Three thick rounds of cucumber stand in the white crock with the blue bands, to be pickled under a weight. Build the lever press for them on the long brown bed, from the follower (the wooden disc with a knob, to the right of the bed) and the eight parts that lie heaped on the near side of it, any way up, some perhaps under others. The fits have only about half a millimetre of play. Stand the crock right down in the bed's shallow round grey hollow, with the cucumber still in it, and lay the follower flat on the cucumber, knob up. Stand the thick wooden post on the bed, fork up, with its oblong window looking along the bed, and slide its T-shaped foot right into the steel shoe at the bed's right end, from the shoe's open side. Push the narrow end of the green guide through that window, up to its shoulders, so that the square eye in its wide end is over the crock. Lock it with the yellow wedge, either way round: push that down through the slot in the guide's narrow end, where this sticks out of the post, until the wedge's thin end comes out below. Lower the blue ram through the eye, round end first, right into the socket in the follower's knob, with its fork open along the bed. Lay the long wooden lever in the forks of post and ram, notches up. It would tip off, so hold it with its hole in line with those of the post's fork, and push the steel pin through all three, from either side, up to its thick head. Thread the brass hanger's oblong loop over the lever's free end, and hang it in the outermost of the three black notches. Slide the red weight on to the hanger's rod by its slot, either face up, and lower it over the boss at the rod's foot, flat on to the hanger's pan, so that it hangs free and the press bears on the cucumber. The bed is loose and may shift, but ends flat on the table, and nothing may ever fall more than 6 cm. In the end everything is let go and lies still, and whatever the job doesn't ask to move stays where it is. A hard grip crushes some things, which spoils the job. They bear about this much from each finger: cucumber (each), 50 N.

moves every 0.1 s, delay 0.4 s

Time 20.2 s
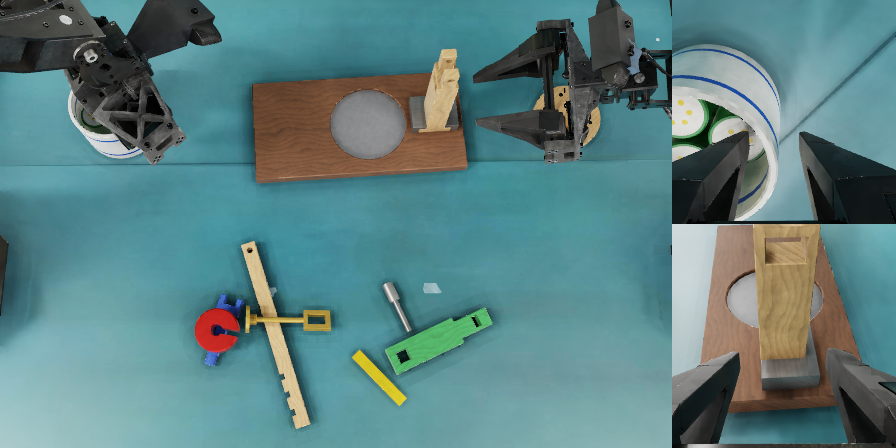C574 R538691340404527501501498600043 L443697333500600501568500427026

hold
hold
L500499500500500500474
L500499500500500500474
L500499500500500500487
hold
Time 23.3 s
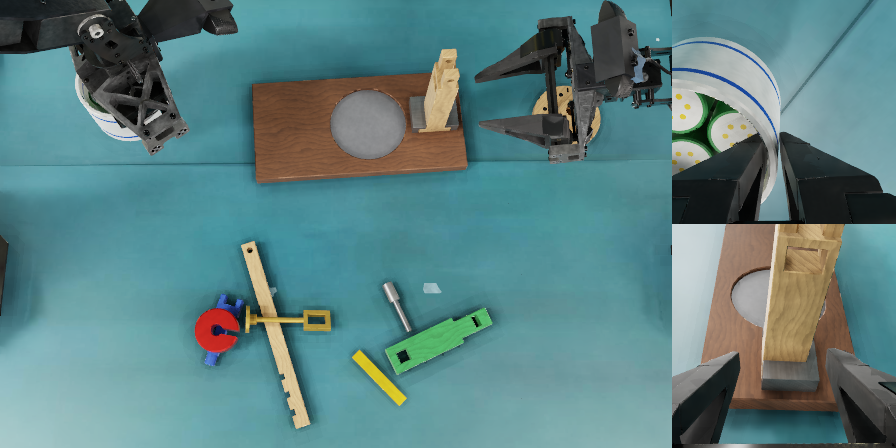C574 R538690339404529500496488599043 L447686332499600500559500419005

R505486487539482494500 L577503495499540498496
R505488488537482494500 L571501496500536497496
R505490488534483494500 L565500496501532496496
R503493492524488496500 L544501499502521496496
R502496494516492497500 L525503501502512497496
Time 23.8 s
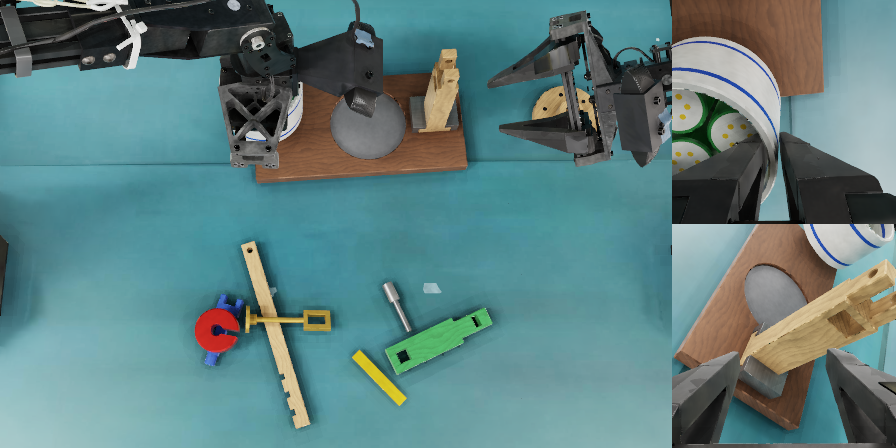C574 R541682333409540495467432565043 L482688329497600498491497400005

R500500497507496498500 L510507503501505499496
R499502498502498499500 L504510503
R499502499 L502507503
R499502499 L501505503
R499502499 L499503502
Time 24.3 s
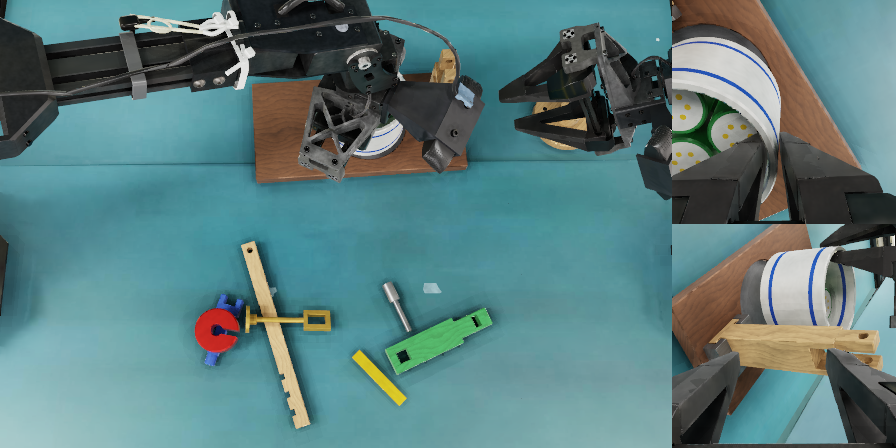C574 R544678330412547496453415524043 L503689327500600500455500411005

R498502500 L499501502
R498502500 L499501502
R499502500 L498501501
L498500501
L498501502
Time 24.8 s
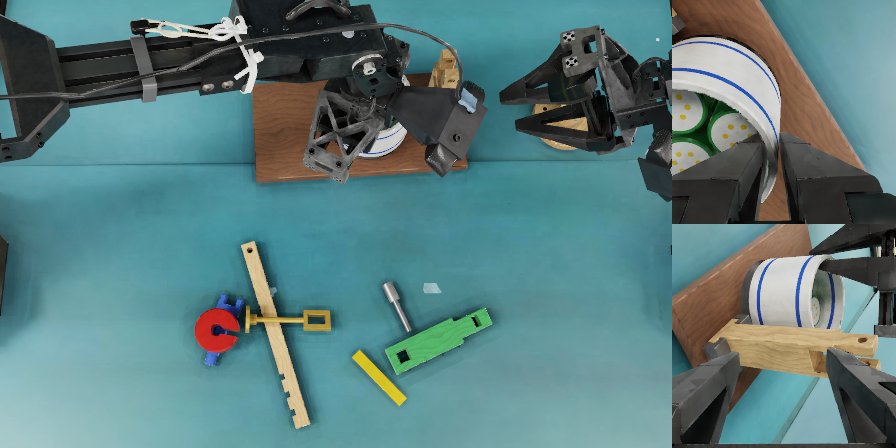C574 R544678329412548496453415522043 L505691328501600500454501411005

L498501501
L498501501
L499500502
L499499502
hold
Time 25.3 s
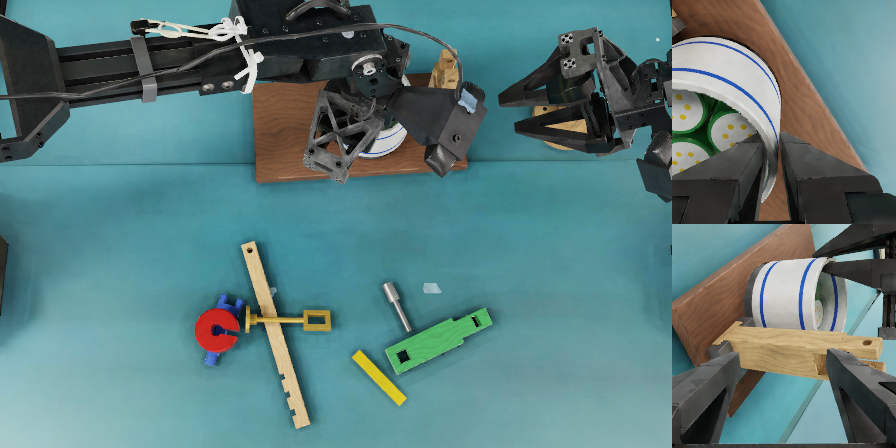C574 R544678329412548495452415523043 L505691328501600500454501411005

hold
hold
hold
hold
hold
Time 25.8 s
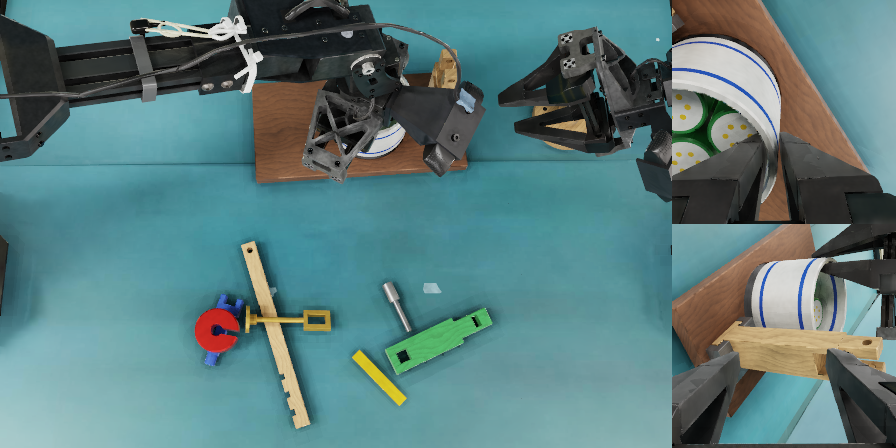C574 R543678329412548495452415523043 L504692328501600500454500411005

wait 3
L500501500
L501503500501499499496
L500504500
L500504500
L501503499
L501502499
L500502499
hold
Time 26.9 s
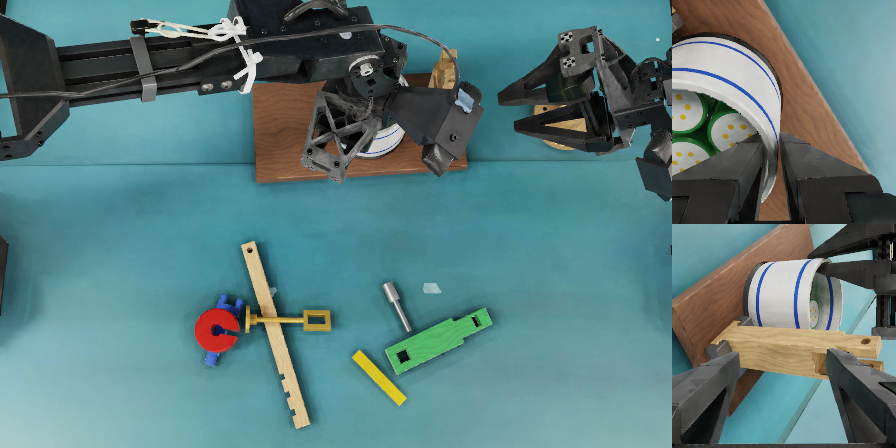C574 R543678329412548495452415523043 L504693329501600500454501411005

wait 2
L500502499
L500503499
L500502500
L500503499
L500503499
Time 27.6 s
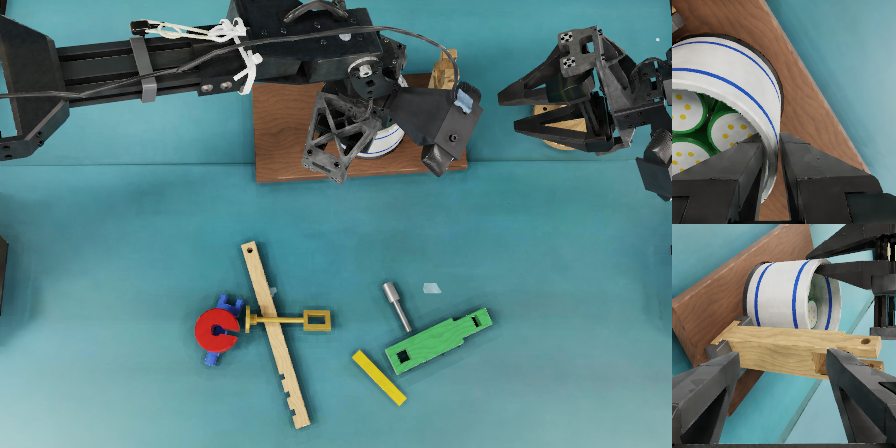C574 R543678329412548495452415523043 L504693329502600501455501411005

L500503499
L499504499
L499504499
L500503499
L500503499
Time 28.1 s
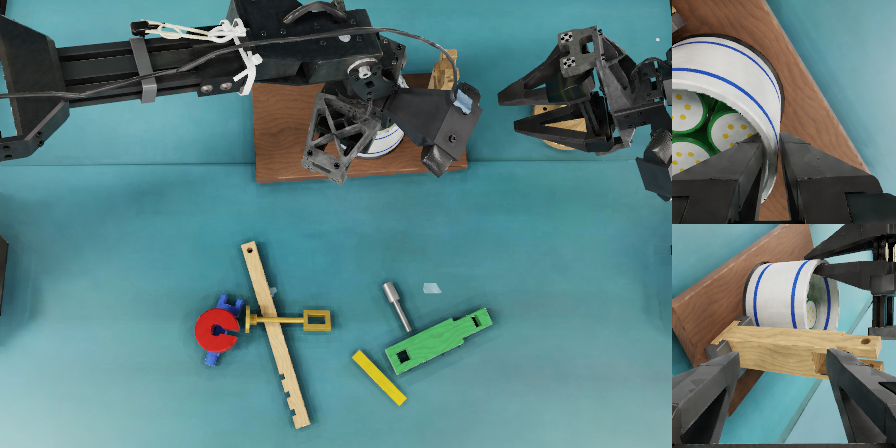C574 R543678329412548495452415523043 L504694329502600501455502411005

L500503499
L500503499
L500503499
L499503500
L499503500
L500502500
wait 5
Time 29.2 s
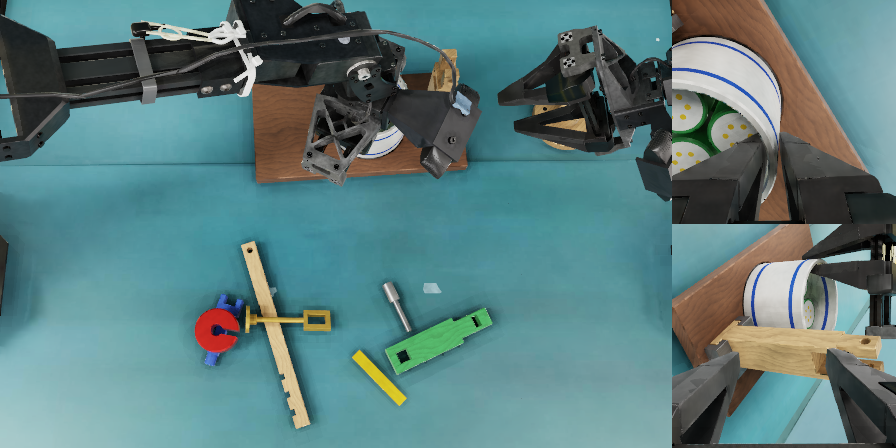C574 R543678329412548495452415523043 L504695329502600501455502411005

L501495500
L502491500501500498496
L502491501501500498520
L502492500501500498520
L502492501500500498515
L502492500
L502492499
L502492500
L502493500
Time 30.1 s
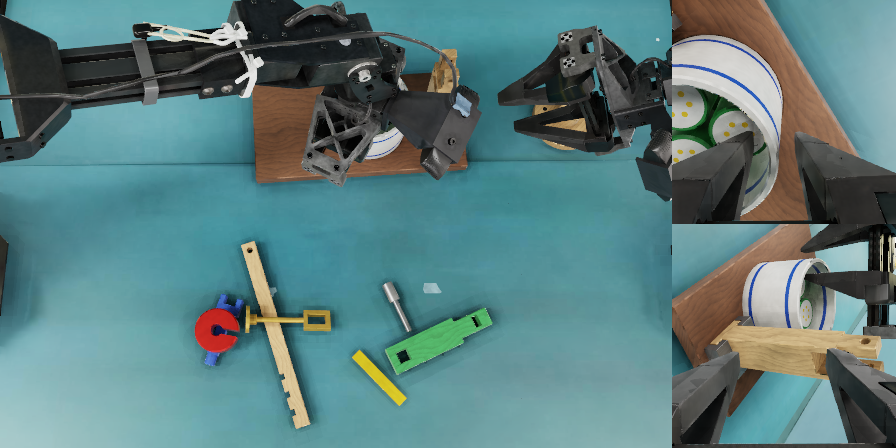C574 R543678329412548495452415523043 L504695329501600501455502411022

R503501504501511498505 L503485501501500498500
R506500509503521498505 L504478501501500498500
R514504510502531494500 L505470497503497498526
R521508511500537491500 L504466492505495498526
R524508512495539488500 L505479476512487496515
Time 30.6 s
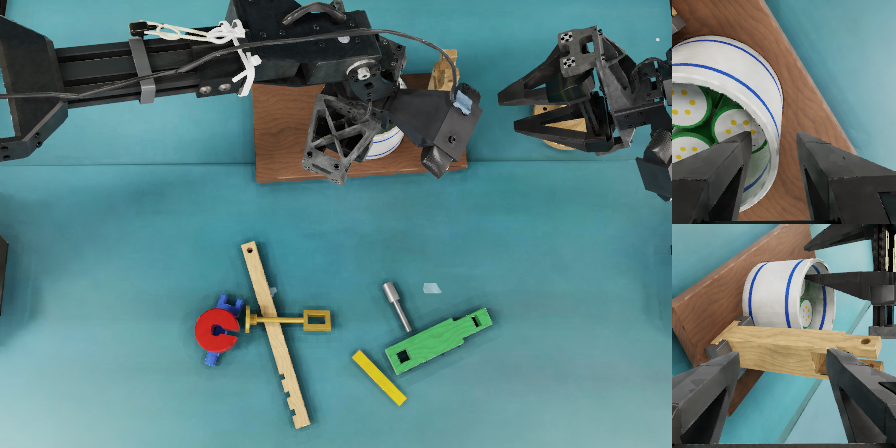C574 R543678330412548497453415524044 L504693329503600501455502411023

R525508511488538487500 L506493461517481495500
R526511510483538486500 L509505449519480489500
R524511512483538486500 L511510446520480485500
R521509511481536485500 L512511447517482479500
R519507510480534485500 L511511450515484476500
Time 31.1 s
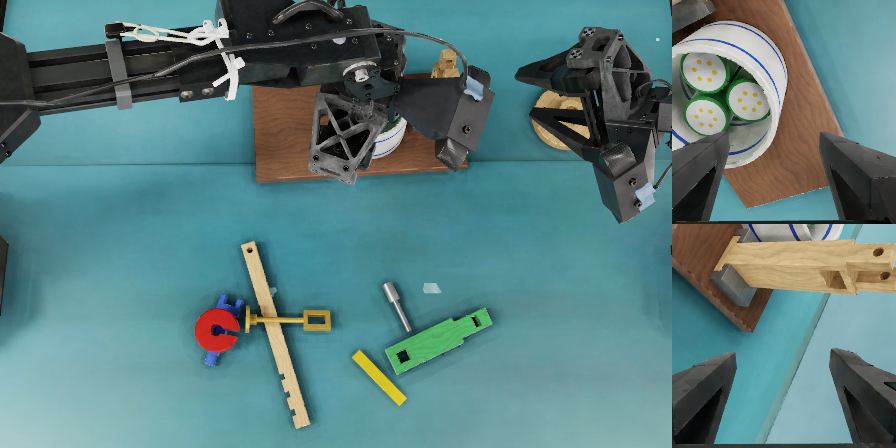C574 R550680336428558537459421546047 L505683325505599511469512406048

R518506508476534487500 L512509450509487472500
R517505507474533489500 L512510449505490471500
R516504506472532491500 L513512448498492470500
R516503506472532493500 L512515446494494471500
R515503504473529495500 L511517449489496474500
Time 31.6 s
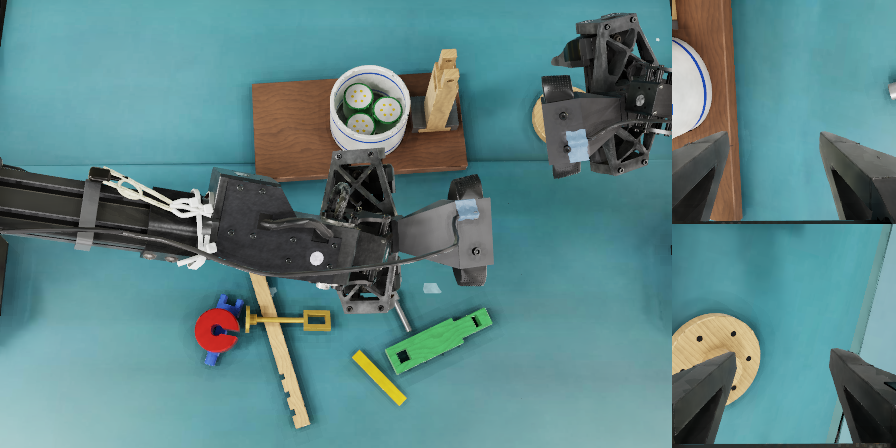C574 R560685340470583546482447583047 L510686301524589539511537408048

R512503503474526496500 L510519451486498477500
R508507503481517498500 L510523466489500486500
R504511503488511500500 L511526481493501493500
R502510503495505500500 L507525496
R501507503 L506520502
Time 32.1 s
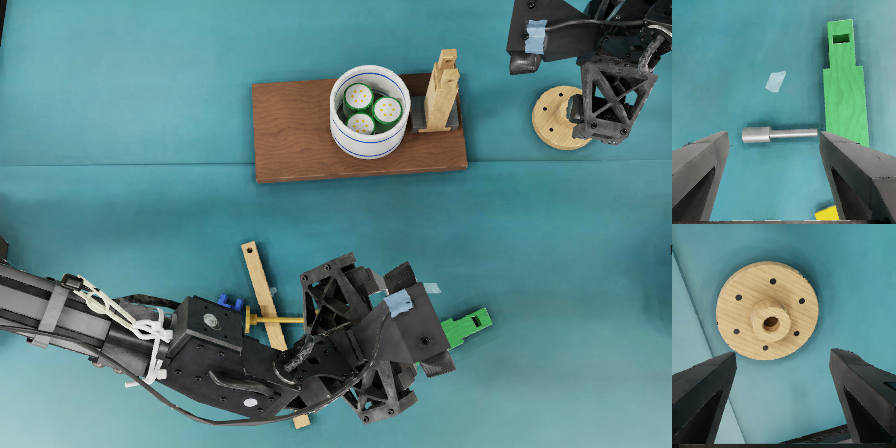C574 R567688341497599514523487596047 L516690277557574537541513410048

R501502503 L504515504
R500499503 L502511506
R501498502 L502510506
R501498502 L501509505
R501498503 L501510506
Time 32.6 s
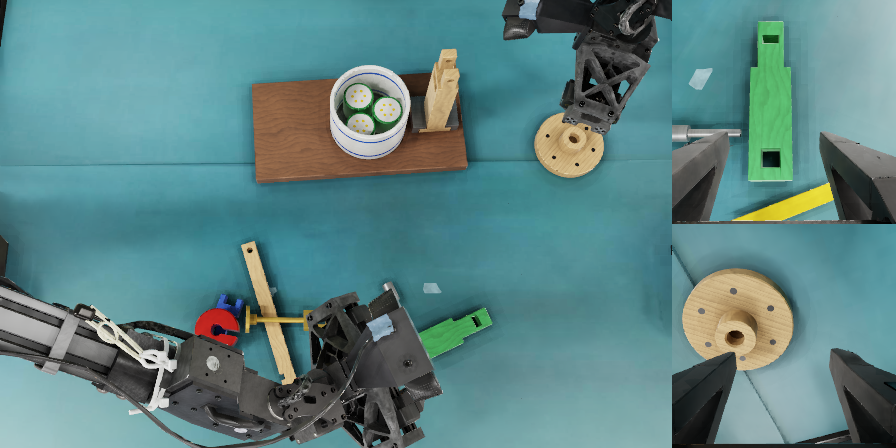C574 R569692341500600500536500593047 L519695269565571529542499409048

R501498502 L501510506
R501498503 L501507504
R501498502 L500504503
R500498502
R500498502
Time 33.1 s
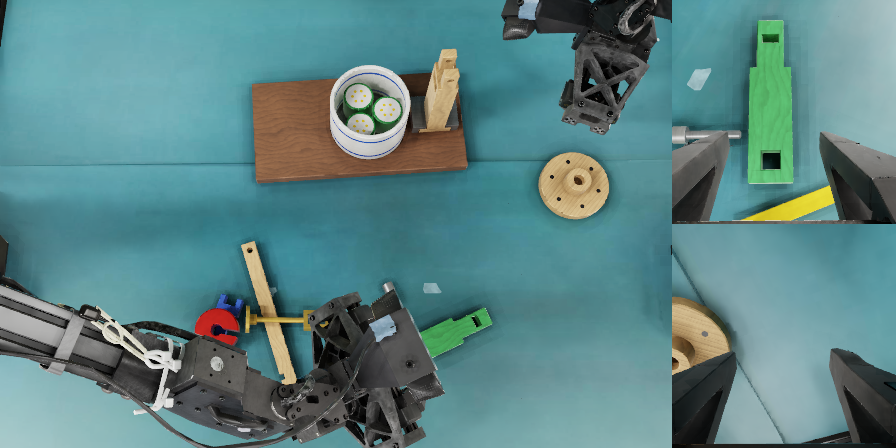C574 R569693341500600500536500593047 L520696269565571529541499409048

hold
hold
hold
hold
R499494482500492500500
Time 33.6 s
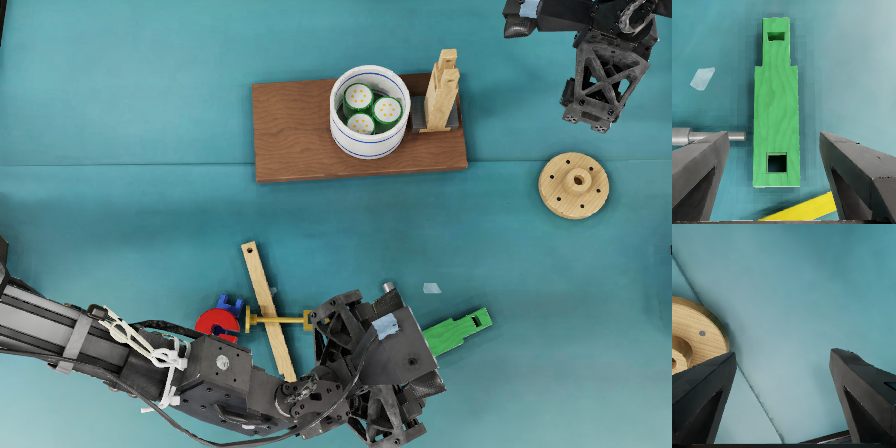C574 R569692342500600500536500593047 L520697270564571530542501409048

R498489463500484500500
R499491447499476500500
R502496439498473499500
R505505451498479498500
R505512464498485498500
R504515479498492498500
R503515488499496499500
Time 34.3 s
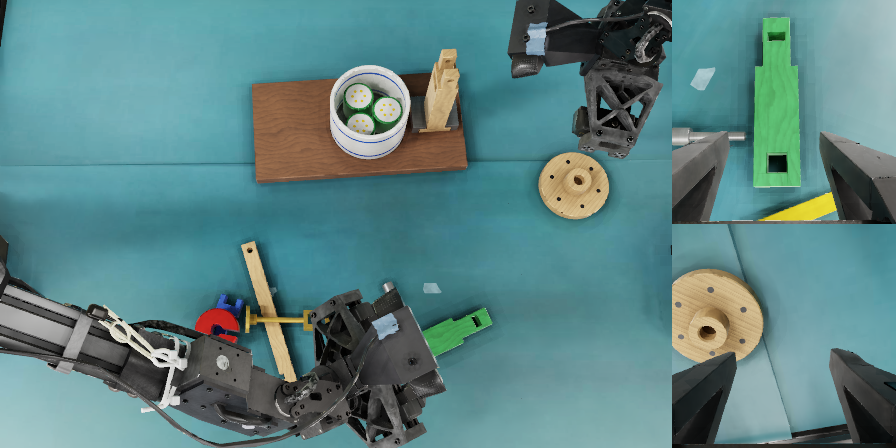C574 R568688331498600501517499598047 L520698270564571530542501409048

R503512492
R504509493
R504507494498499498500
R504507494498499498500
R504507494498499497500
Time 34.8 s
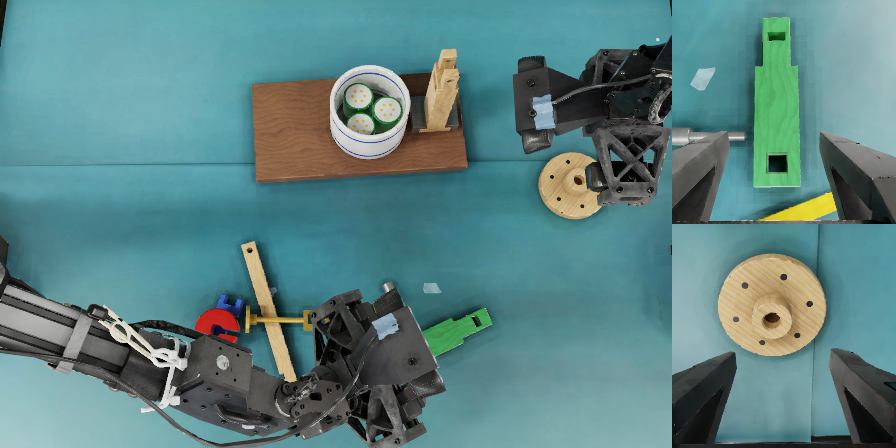C574 R568690321498600501501499600047 L520698270564571530542501409048

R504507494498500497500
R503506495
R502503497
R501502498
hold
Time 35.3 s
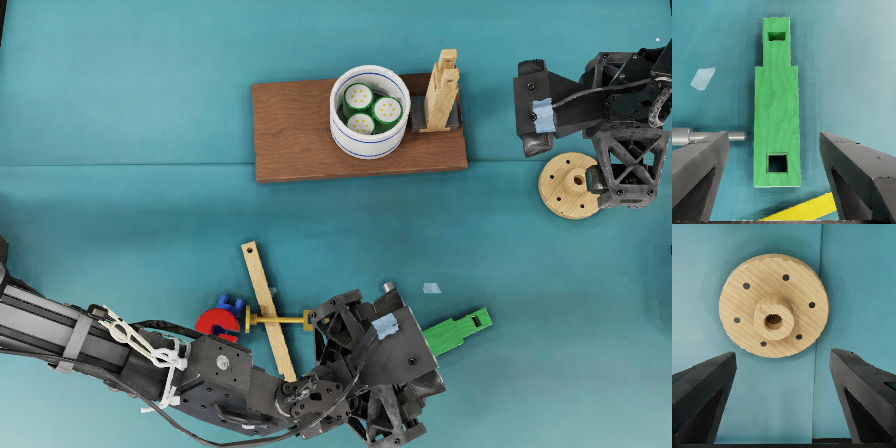C574 R568691321498600501500499600047 L520698270564571530542501409048

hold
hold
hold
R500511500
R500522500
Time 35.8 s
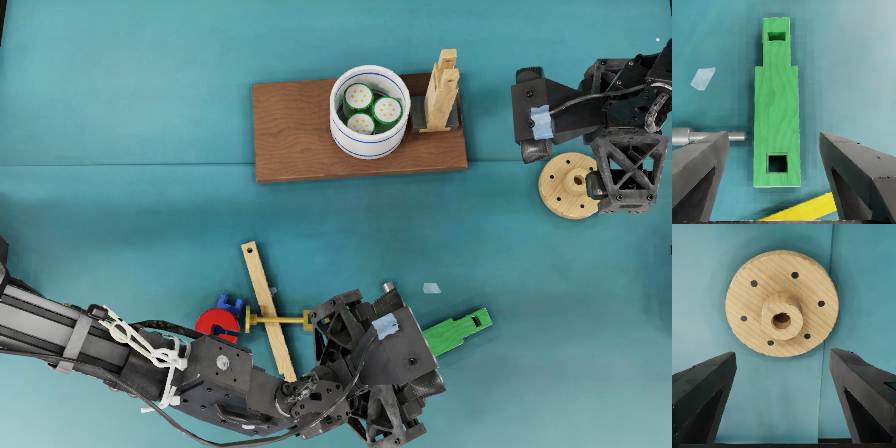C574 R569692320500600500500500600047 L520698270564571530542501409048

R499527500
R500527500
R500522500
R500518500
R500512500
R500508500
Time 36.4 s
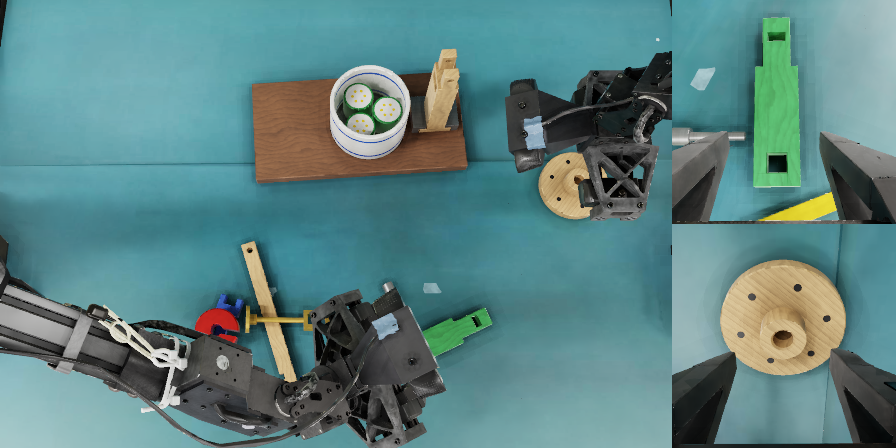C574 R569699320500600499500501600047 L520698270564571530542501409048

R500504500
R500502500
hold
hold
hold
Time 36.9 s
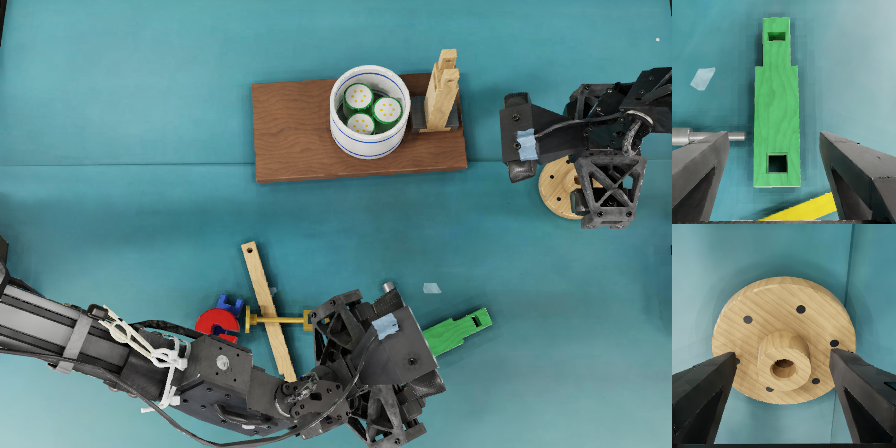C574 R569705320500600499500501600047 L520698270564571530542501409048

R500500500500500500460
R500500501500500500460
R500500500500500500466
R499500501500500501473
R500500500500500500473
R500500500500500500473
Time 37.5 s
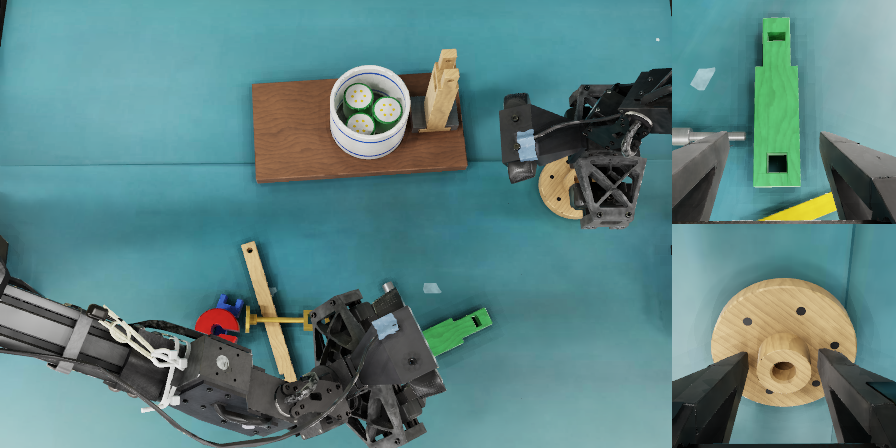C574 R569706320500600499500501600031 L520698270564571530542501409048

R500490500
R499479500
R498469501
R496463503
R496473503
R495485504
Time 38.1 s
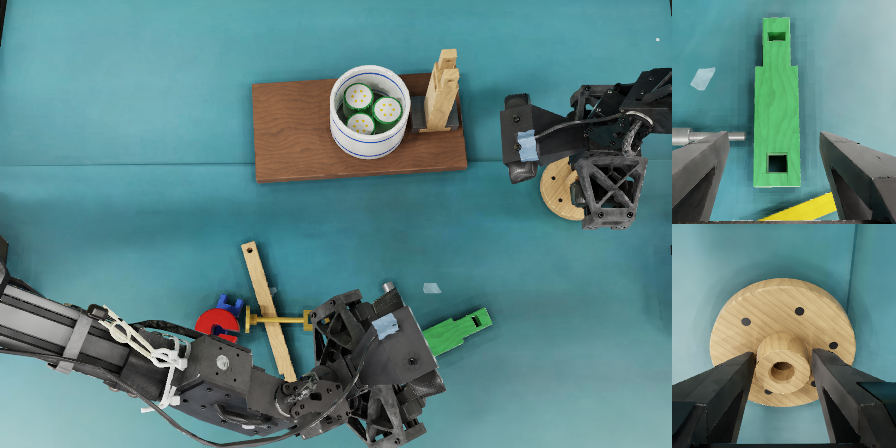C574 R570705319500600499500501600027 L520698270564571530542501409048

R495493504
R495494504
R495494504
R495495504
R496496503
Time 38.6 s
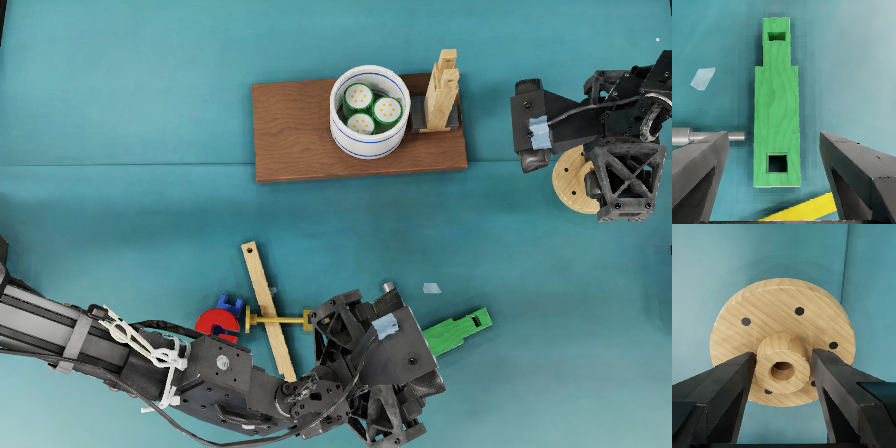C574 R570696318502600498500502600027 L520698270564571530542501409048

R498497502
hold
hold
hold
hold
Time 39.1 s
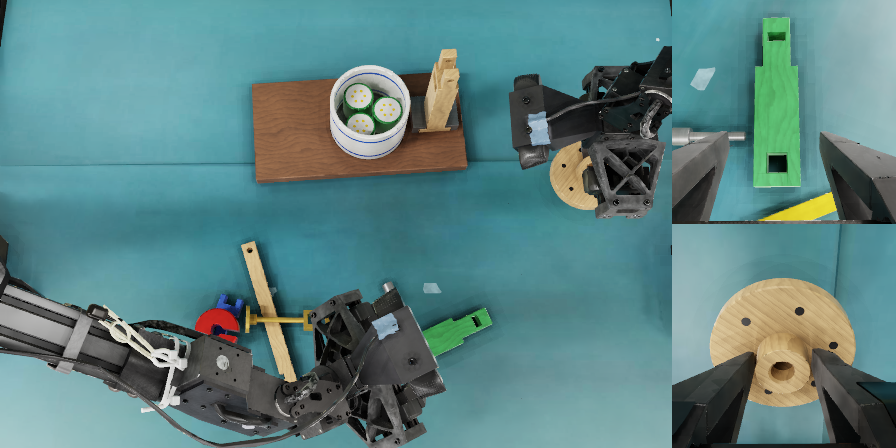C574 R569695319501600499500501600027 L520698270564571530542501409048

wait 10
R490500486499492499490
R481499472498483497490
R465495459498474496490
R454491454498470495490
R442487466498475495490
R436484479499481496490
R434484503499491497490
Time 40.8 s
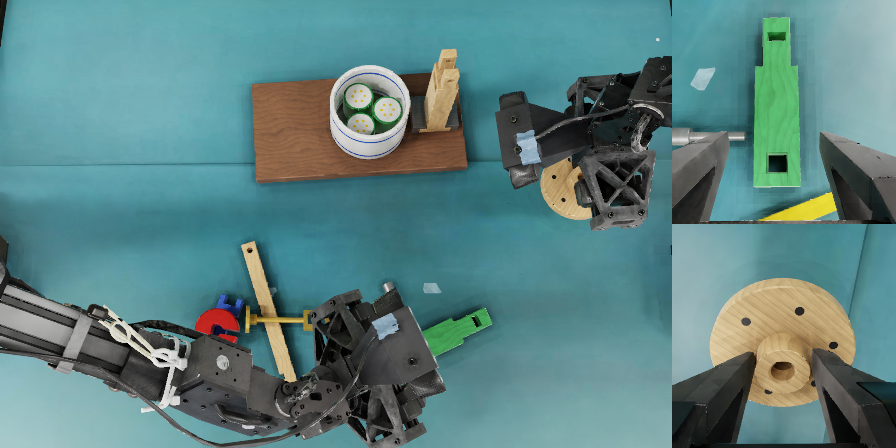C574 R565694314502600499488502599027 L520698270564571530542501409048

R434483519499497498490
R438485534500502500490
R443485545500505502490
R451486557501508503490
R457487563501510504490
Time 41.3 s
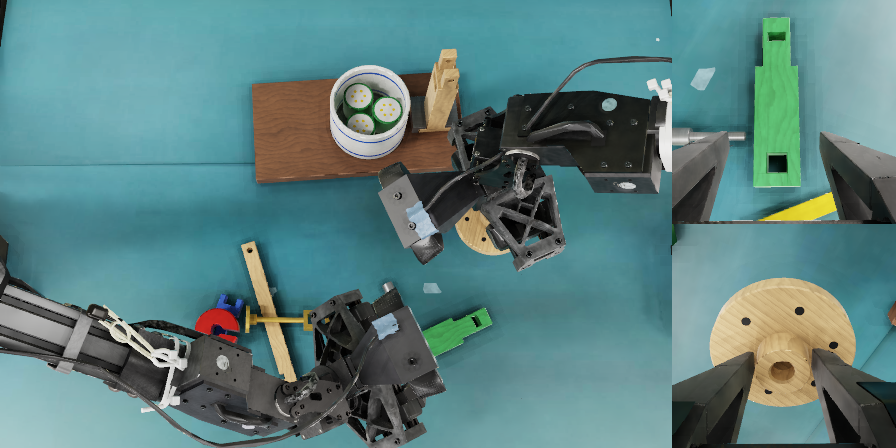C574 R538687306508600498460505592027 L520698270564571530542501409048

R466488561502510505490
R473488556502509505490
R482493536502505505490
R489497519502502504490
R495502507
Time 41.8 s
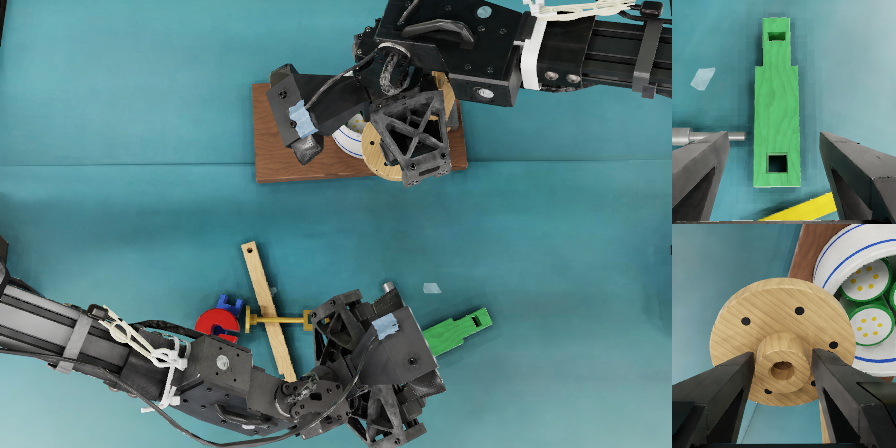C574 R514683326505600497469504595027 L520698270564571530542501409048

R497505502
R499504501
R501503501
R502502500
R503500500
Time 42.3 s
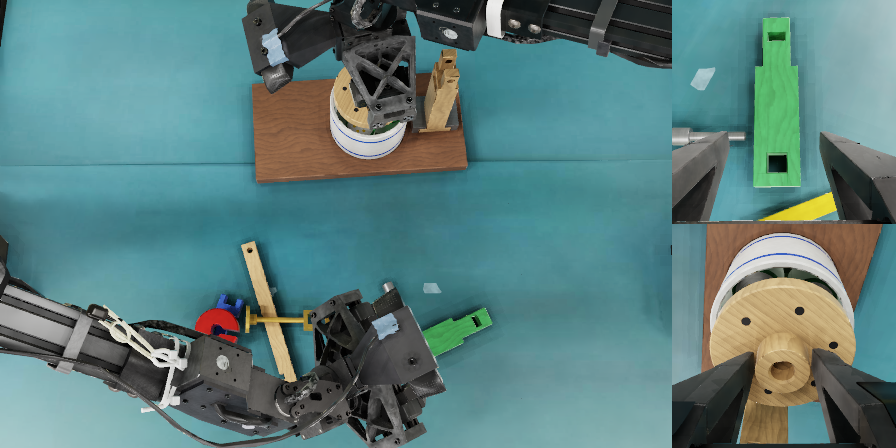C574 R508683339500600499476501597027 L520698270564571530542501409048

R503500499
R503500499
R502499500
R502498500
R502498500
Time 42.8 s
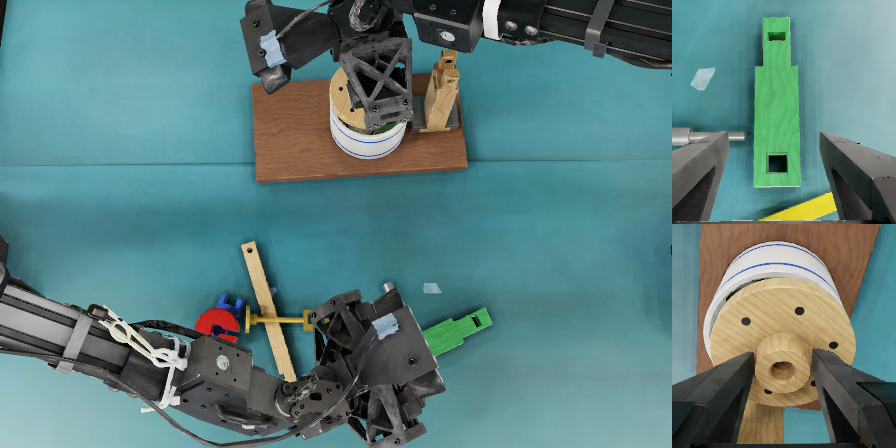C574 R507684339499600500476500597027 L520698270564571530542501409048

R501497500
R500497500
R499496501
R499496501
R500497500
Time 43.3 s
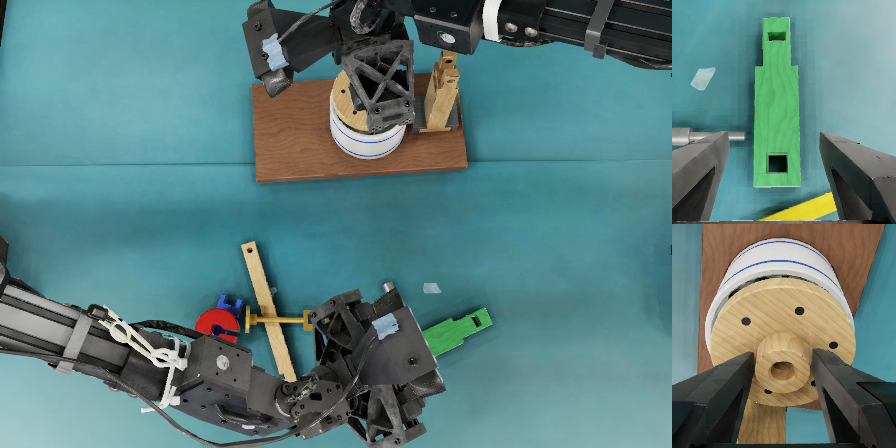C574 R508685339500600499476501597027 L520698270564571530542501409048

R499496500
R499497500
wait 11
R501502499
R503504499
R502506499
R502507499
R503507498
R503506498
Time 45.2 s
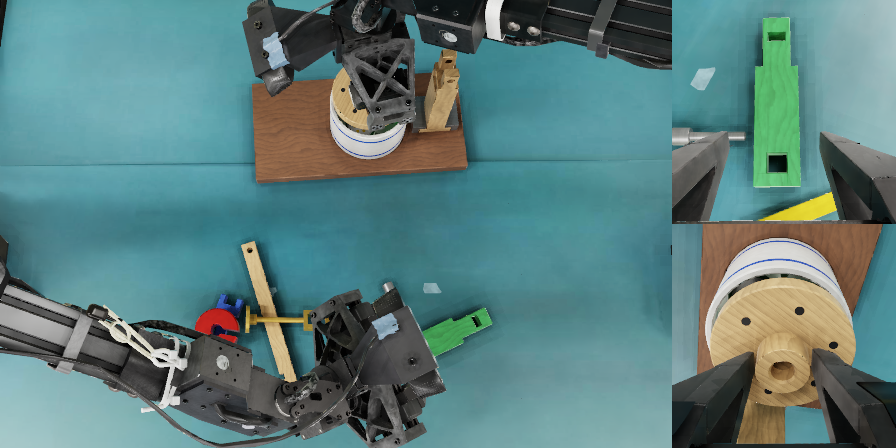C574 R508684339499600500476500597027 L520698270564571530542501409048

R503505498
R502505499
R502505499
R502505499
R502505499
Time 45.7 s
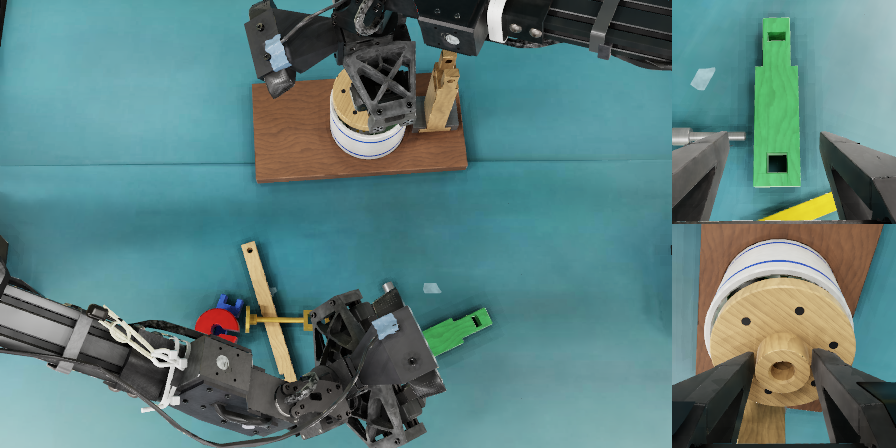C574 R508685339498600500476500597027 L520698270564571530542501409048

R501504499
R500503500
R500503500
R500504499
R500505499
R500506499
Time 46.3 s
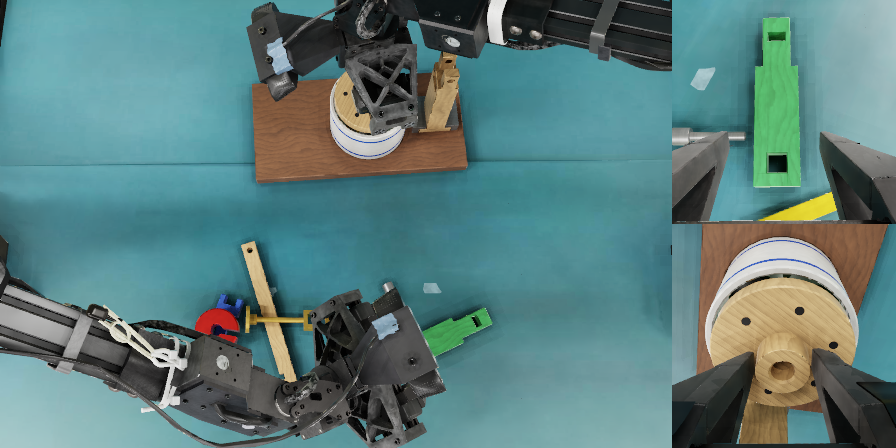C574 R509686339499600500476500597027 L520698270564571530542501409048

R500507499
R501506499
R501506499
R501505499
R501505499
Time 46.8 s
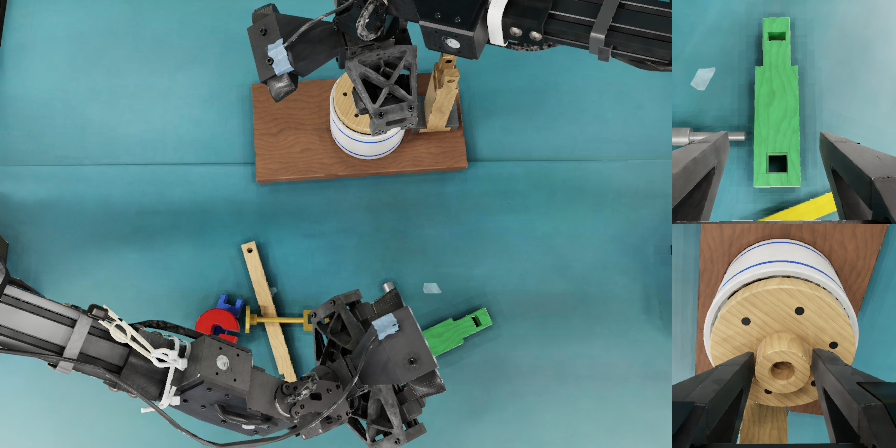C574 R508686339498600500476500597027 L520698270564571530542501409048

R500505499
R500505499
R500505499
R501504499
R501504499
R501504500
R501504500
R501504500
R501504500
R501504500
R501503499
R501504500
R501504499
R501503500
R501504500
R501504500
R501504500
R501504500
R501504500
R501504500
R501503500
R501502499499500498490
R502500500
R501499500
R499496501
R499496501
R499496501
R499496502
